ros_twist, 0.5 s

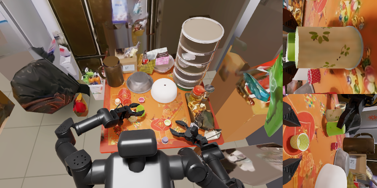R 367 -274 47, 67 66 -34, 71 -71 0, 72. L 516 -39 80, 44 -76 -49, 86 51 -1, 64. Camera -142 -22 1224, 57 -2 -82, -6 -100 -2

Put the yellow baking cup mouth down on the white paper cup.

right_twist: {linear: {x: 0.036, y: 0.036, z: -0.018}, angular: {x: 0.00, y: 0.00, z: 0.00}}
right_gripper: {position: 0.065}
left_twist: {linear: {x: 0.001, y: 0.002, z: -0.012}, angular: {x: 0.01, y: -0.03, z: -0.02}}
left_gripper: {position: 0.062}
